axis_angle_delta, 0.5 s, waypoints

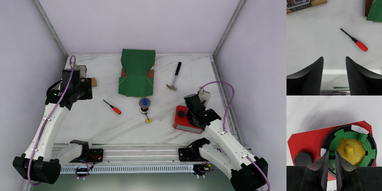R 205 -292 121, 63 -28 -72, -41 -91 -1, 13. L 267 277 238, 70 0 -71, 0 -100 0, 43. Camera -184 -6 960, 51 -1 -86, -1 -100 0

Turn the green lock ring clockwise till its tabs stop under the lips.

right position: 0.2 -0.7 -0.7; rotation: -0.07 -0.03 -1.00 8.2; gripper: 0.0
left position: 0.0 0.0 0.0
